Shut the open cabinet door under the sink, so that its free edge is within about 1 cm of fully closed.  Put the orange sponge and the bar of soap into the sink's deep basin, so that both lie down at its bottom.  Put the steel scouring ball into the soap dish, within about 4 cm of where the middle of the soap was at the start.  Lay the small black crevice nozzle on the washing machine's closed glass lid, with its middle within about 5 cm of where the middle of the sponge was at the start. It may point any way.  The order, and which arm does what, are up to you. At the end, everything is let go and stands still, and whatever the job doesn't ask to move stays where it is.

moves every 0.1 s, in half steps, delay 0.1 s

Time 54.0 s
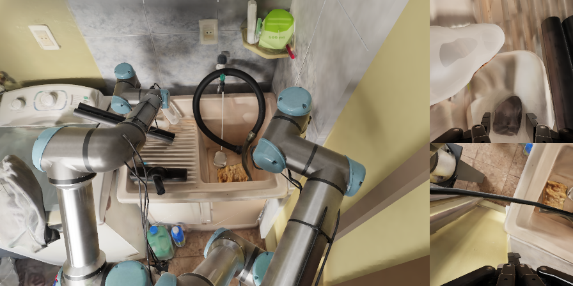C555 R561681357520598508461500592000 L414744464503599514488515402049

L504336436502500501539
L506330418502500501539
L506332403500500500539
L506352408500500500527
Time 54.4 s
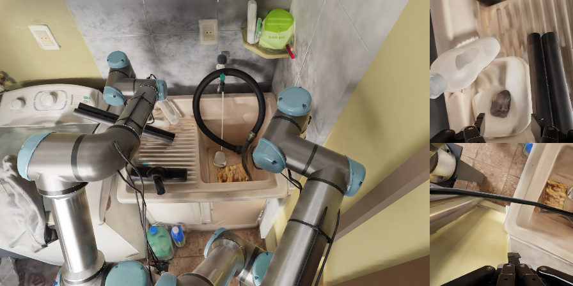C555 R561681357520598508461500592000 L415728458503599515488515402061

L504372414500500500513
L504410440
L502442461
L503468478
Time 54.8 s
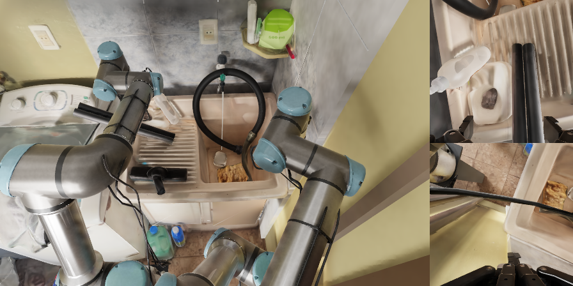C555 R561681357520598508461500592000 L415710447503599515488515402088

L500484488
L502492494
hold
hold
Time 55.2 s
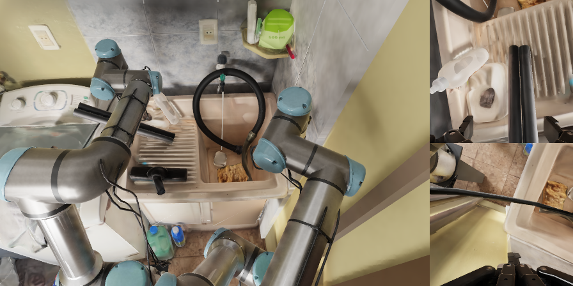C555 R561681357520598508461500592000 L415707445503599515488515402088

hold
L499504502
L499504502
L499504502
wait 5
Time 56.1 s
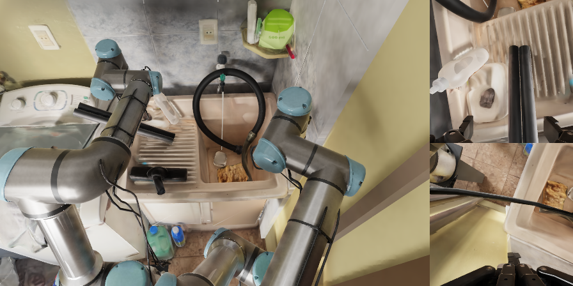C555 R561681357520598508461500592000 L416707445503599515488515402088

hold
hold
hold
hold
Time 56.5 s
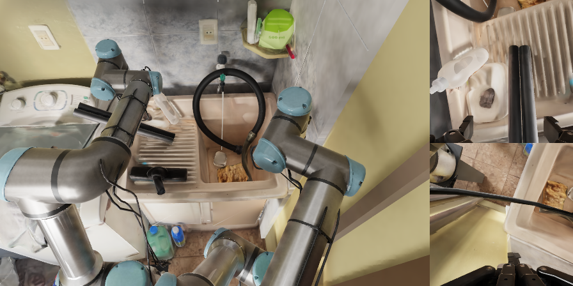C555 R561681357520598508461500592000 L416707445503599515488515402088

hold
hold
hold
hold
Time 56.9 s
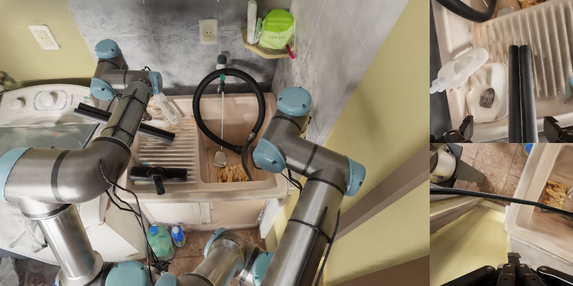C555 R561681357520598508461500592000 L415707445503599515488515402088

hold
hold
hold
hold
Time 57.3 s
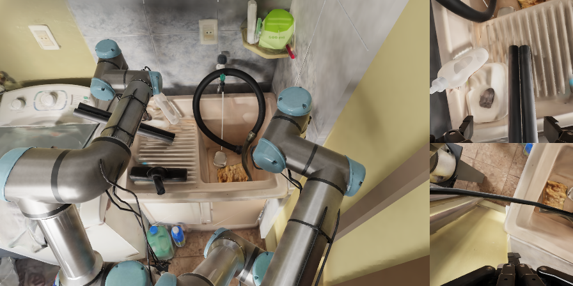C555 R561681357520598508461500592000 L415707445503599515488515402088

done
